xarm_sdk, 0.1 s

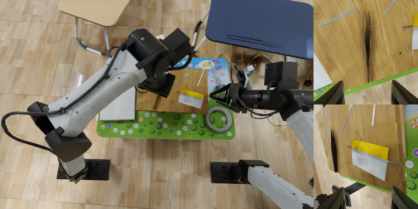R 255 -194 182, 28 69 -67, -13 -66 -74, 48. L 277 15 205, 12 -5 -99, -36 -93 0, 50. Camera 53 6 715, 31 2 -95, 2 -100 -1
right.set_servo_cartesian([254.8, -194.4, 182.4, -132.1, -5.4, -16.9])
right.set_gripper_position(417)
left.set_servo_cartesian([277.2, 14.6, 204.8, 180.0, -7.6, -21.0])
left.set_gripper_position(433)

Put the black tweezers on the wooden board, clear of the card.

finish()
